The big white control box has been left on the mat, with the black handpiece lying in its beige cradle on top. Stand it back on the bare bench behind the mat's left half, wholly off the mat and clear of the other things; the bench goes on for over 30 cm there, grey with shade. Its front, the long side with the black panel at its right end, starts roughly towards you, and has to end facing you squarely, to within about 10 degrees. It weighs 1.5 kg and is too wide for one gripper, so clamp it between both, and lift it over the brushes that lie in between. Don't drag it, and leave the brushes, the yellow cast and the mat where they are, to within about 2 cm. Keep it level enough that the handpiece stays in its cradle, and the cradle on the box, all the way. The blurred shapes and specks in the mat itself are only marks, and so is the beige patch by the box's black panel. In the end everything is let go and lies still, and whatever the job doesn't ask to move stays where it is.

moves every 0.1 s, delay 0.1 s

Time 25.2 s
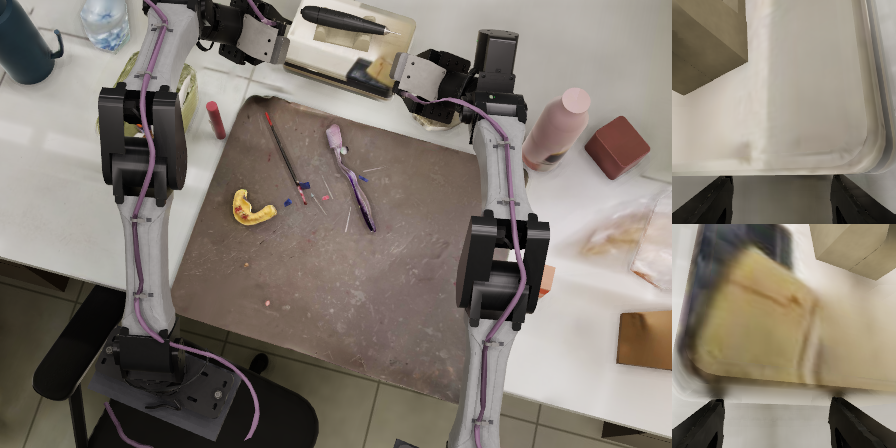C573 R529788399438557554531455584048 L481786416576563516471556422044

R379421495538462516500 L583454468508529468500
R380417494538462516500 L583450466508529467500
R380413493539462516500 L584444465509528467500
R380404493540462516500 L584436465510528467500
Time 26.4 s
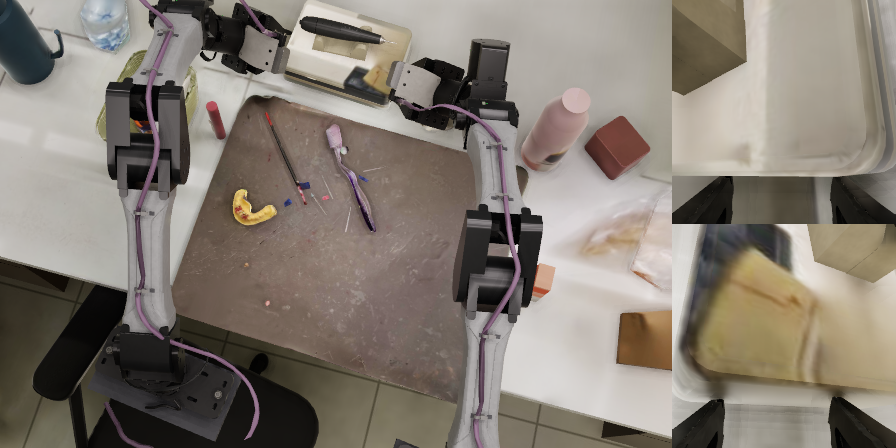C573 R528797400437557553531456584048 L481796418576563516471556422044

R403461488515474511500 L564476463497520481500
R407468488512476510500 L560480465497518483500
R411474488510478509500 L557485466496517485500
R411474488510477509500 L558484466496517485500
R411473488511477510500 L558484466496517485500
R410473488511477510500 L558483466496517484500
R410473488511477510500 L558483466496517484500
R410473488511477510500 L558484466496517485500
R410473488511477510500 L558483466496517485500
R410473488511477510500 L558483466496517484500
R410473488511477510500 L558484466496517485500
R428476488507482507500 L551486471497514489500
R445478487504486505500 L544488475498511493500
R459486489501490502500 L531492482499507497500
R473494491499495500500 L519496490500504500500
R484498492497498498500 L509498495501501503500
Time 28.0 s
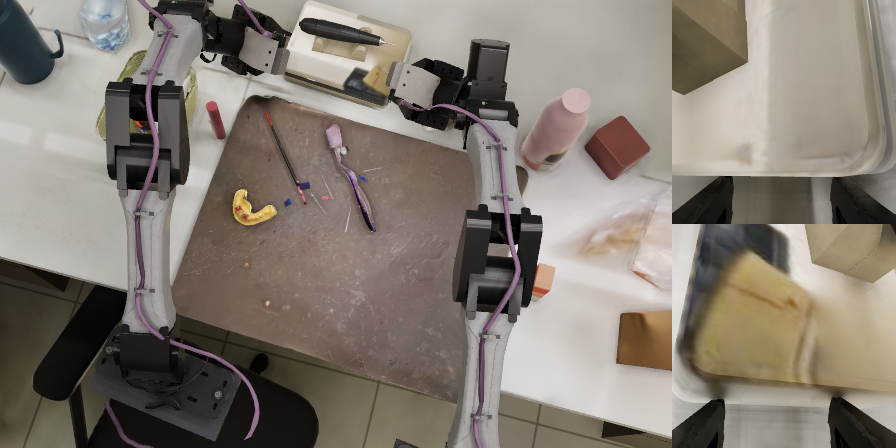C573 R528797400438558553531456584047 L481797417576563517471556422044

R496502493496501496500 L499500501501499506500
R501501490496501496500 L493500501501499507500
R507501488496502496500 L487498501501499507500
R510493484496502496500 L482489498500499505500
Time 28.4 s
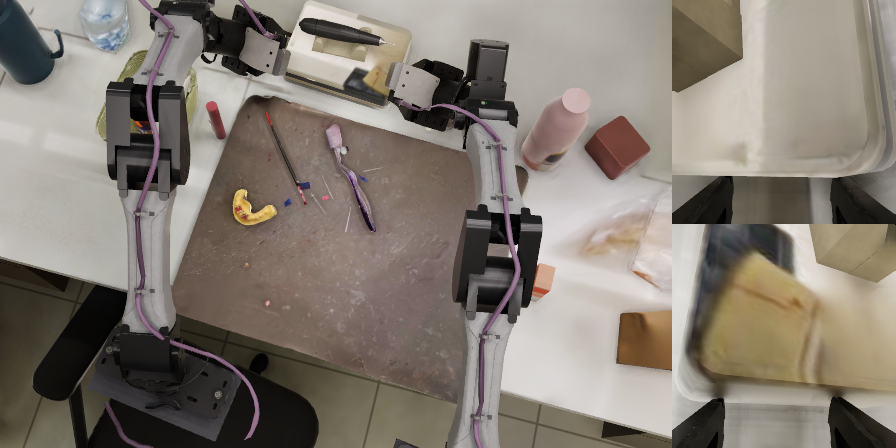C573 R528797399438559552531458585048 L481797417575564517471555422044

R512483483497502496500 L479480496500500504500
R510467480499502496500 L476464491501500504500
R510451479501502497500 L475449487502500503500
R506441479502502497500 L478437483503500503500
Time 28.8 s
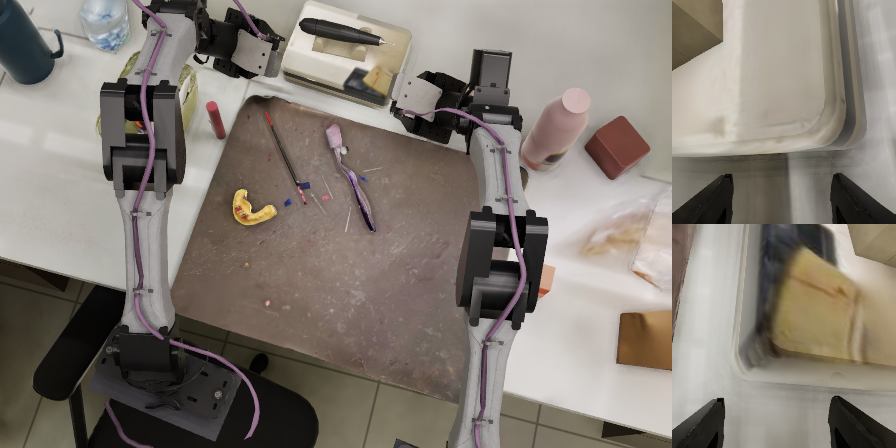C573 R529796392438563548531463588048 L476796415574566515470552420044

R502439480503502497500 L482433480504500503500
R500451484503501497500 L486447482503500502500
R500466487502501497500 L489463486502500502500
R500484492 L492482490
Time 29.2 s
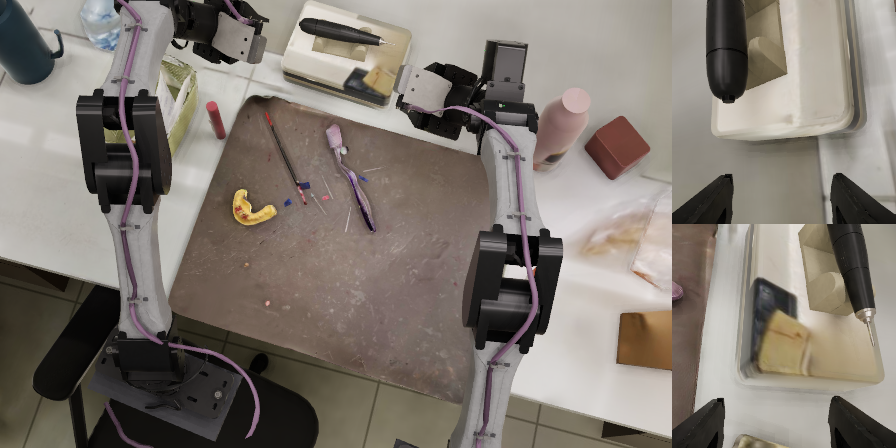C573 R530778387439561550531459586048 L472777413573565520470556423044

R500495494 L494491492
R500498496 L495492493
R501496498 L495492494
R501495498501501498500 L495491495
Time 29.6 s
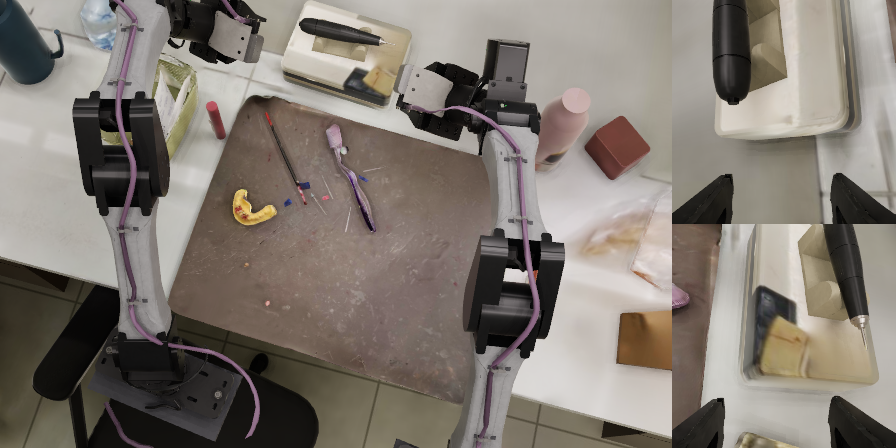C573 R529776386439561550531460586048 L471776412573566519470555422044

R501495498501501498500 L495491495
R501495498501501498500 L495491495
R501494499501501497500 L495491495
R501494499501501497500 L495491496
R501493499501501498500 L495491496
